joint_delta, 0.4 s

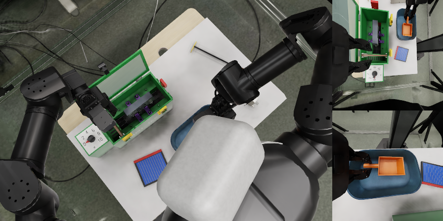R joints -56 -60 112 -121 -34 47 19, 130 -211 32, -24 20 -95, 96 -7 -26, 18. L joints -81 22 -102 -62 -7 -50 -75, 412 85 205, -25 1 -97, 5 100 0, 32. Camera 153 42 1222, 14 -12 -98, -66 -75 0

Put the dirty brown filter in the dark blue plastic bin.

R486483497465493521501484 L500500500500500500500499
